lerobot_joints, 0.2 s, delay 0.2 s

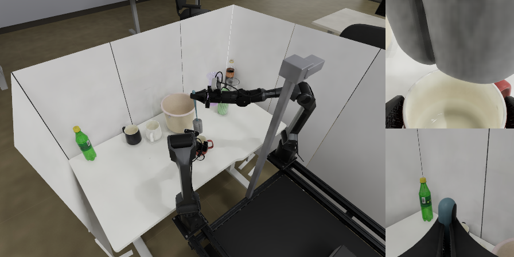R joints 46 85 -65 0 -13 1, 332 51 396, 66 75 -5, 75 -66 -3, 1. L joints -28 103 -34 47 -39 -27, 297 35 96, 41 -75 -53, -84 -53 11, 84. Camera -351 527 1049, 57 -39 -72, -57 -82 0
{"right_j1.pos": 46.0, "right_j2.pos": 84.8, "right_j3.pos": -65.1, "right_j4.pos": -0.4, "right_j5.pos": -13.2, "right_j6.pos": 0.6, "right_grip.pos": 1, "left_j1.pos": -28.0, "left_j2.pos": 103.1, "left_j3.pos": -34.2, "left_j4.pos": 47.1, "left_j5.pos": -38.6, "left_j6.pos": -26.6, "left_grip.pos": 84}

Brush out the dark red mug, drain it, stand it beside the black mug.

{"right_j1.pos": 46.0, "right_j2.pos": 84.8, "right_j3.pos": -65.1, "right_j4.pos": -0.4, "right_j5.pos": -13.2, "right_j6.pos": 0.6, "right_grip.pos": 0, "left_j1.pos": -27.5, "left_j2.pos": 100.4, "left_j3.pos": -34.5, "left_j4.pos": 48.1, "left_j5.pos": -40.5, "left_j6.pos": -28.4, "left_grip.pos": 43}
